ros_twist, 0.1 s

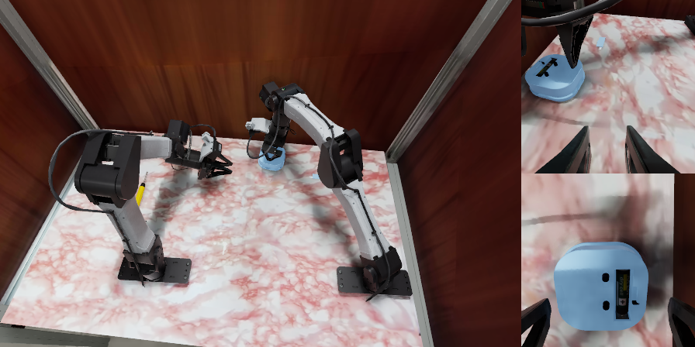R 423 -12 70, 2 16 -99, 98 -18 -1, 97. L 311 129 100, 6 -91 -40, -99 -9 6, 30. Camera -190 -4 849, 54 3 -84, 5 -100 0

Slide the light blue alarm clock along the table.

right_twist: {linear: {x: -0.001, y: 0.000, z: -0.003}, angular: {x: 0.00, y: 0.00, z: 0.00}}
right_gripper: {position: 0.098}
left_twist: {linear: {x: -0.005, y: -0.009, z: -0.028}, angular: {x: -0.09, y: -0.03, z: -0.12}}
left_gripper: {position: 0.030}
